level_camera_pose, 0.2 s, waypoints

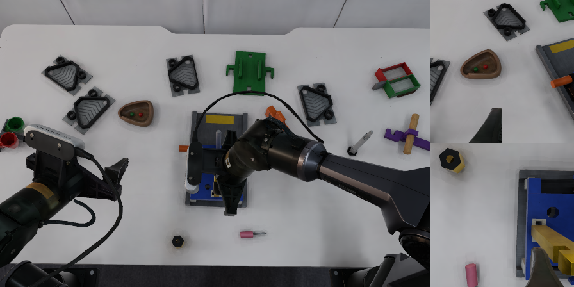R 9 704 206, -26 96 1, 2 0 100, 33. L -207 583 217, 30 63 72, 93 -5 -35, 88. Camera 858, 0 92 38, 100 0 0
R502676302474596501502500600033 L448646304530563572593495465088

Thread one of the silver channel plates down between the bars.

R507666302471596505509497600033 L446643319515570569599492487099
